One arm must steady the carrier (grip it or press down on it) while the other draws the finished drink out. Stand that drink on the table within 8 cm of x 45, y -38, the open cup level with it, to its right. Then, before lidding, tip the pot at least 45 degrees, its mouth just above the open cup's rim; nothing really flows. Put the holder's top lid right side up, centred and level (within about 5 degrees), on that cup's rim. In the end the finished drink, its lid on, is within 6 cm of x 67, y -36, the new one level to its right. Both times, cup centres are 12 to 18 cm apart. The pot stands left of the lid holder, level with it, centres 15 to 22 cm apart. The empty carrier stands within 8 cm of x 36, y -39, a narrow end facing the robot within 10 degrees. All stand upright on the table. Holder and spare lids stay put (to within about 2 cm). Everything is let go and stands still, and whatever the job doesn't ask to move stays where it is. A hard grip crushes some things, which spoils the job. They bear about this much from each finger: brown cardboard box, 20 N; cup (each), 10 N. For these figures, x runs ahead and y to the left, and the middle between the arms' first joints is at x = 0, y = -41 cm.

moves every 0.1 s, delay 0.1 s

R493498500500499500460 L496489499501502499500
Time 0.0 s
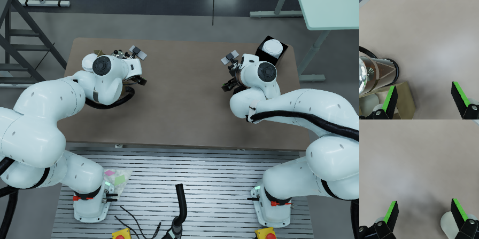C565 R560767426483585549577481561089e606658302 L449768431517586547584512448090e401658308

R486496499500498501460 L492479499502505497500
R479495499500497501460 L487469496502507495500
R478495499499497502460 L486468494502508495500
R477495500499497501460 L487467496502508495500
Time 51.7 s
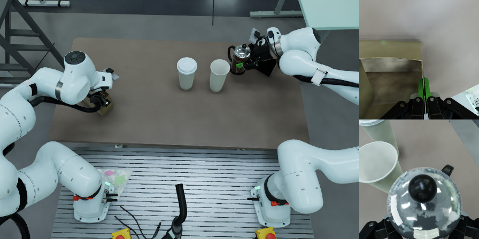C565 R568759448429568519527500596073e674700334 L412774392500600500583500444004e374667286

R498495501
R498495500
R498495500
R498496500
R499497500
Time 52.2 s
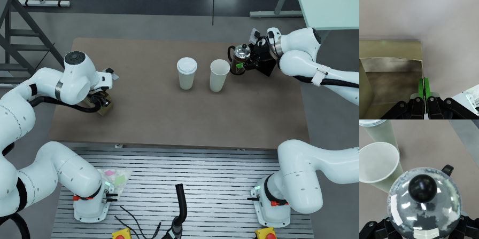C565 R568758448429567520527500596073e674700333 L412774392500600500583500444004e374667286

hold
hold
hold
hold
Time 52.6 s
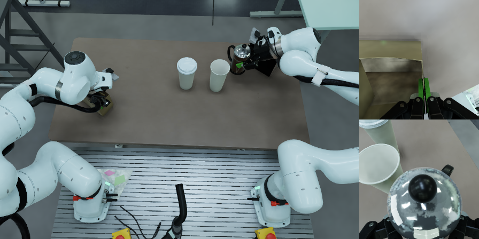C565 R568758448428567520527500596073e674701333 L412774392500600500583500444004e374667286

hold
R501500500 L506500499500497500496
R501500499 L511500499500493500514
R502500499 L520500500500488500500
R502500498 L524500502500485500500
R501499498504499494490 L527501504500484500493
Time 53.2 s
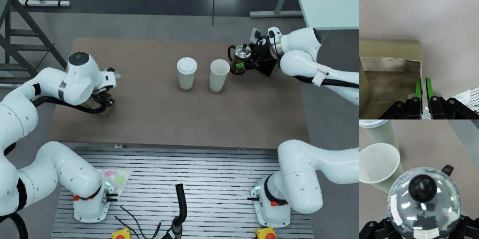C565 R568758447428567520527500596073e673700333 L418774392500600500590500455015e375666287

R500497498508499487490 L527501505500484500486
R498495499510501483490 L526501506500484500489
R498494499510501484490 L525500508499484500500
R500495499509501485490 L525500510499484500500
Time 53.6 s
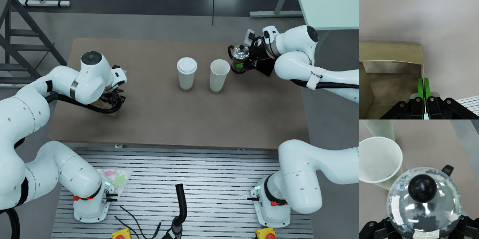C565 R568756447441576527524485596073e668690330 L428774393500600500598500478005e380663293

R501495499509501485490 L524500511500484500500
R499494499510501484490 L528501508500489500496
R497494498510501484490 L531501504500494500514
R499493499509501484490 L535501502
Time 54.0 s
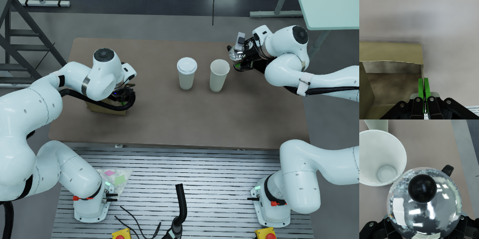C565 R567754446459583537519468593073e656677326 L438774396500600500600500497004e386660299

R499492499510501484490 L535501502
R497492499510501484490 L535501501500500500494
R497493498510501484490 L535501501500500500486
R497491498510501485490 L535501500499500500489
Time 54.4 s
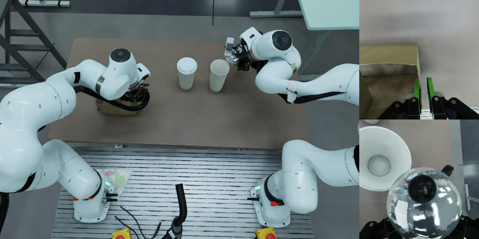C565 R565751445478585548510453588073e643667321 L452774396500600500600500498010e392659305

R497490498510501485490 L535501501
R496490497510501484490 L534501500
R495490497509501484490 L535501499
R494489497510501484490 L535501497
